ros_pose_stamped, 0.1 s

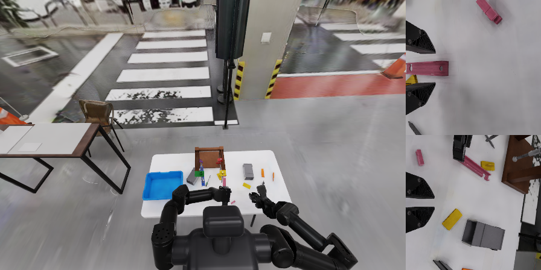R 364 -286 160, 65 17 -74, 25 -97 0, 12. L 460 -103 43, 50 -7 -86, 13 99 -1, 43. Camera -84 47 1376, 65 1 -76, -2 -100 -3
right_pose: {position: {x: 0.3635, y: -0.2856, z: 0.1596}, orientation: {x: -0.926, y: -0.120, z: -0.355, w: 0.046}}
right_gripper: {position: 0.0120}
left_pose: {position: {x: 0.4598, y: -0.1034, z: 0.0434}, orientation: {x: 0.063, y: 0.963, z: -0.021, w: 0.261}}
left_gripper: {position: 0.0432}

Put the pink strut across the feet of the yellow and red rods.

right_pose: {position: {x: 0.3636, y: -0.2854, z: 0.1599}, orientation: {x: -0.926, y: -0.120, z: -0.355, w: 0.046}}
left_pose: {position: {x: 0.4623, y: -0.1035, z: 0.0350}, orientation: {x: 0.061, y: 0.963, z: -0.020, w: 0.262}}
left_gripper: {position: 0.0443}
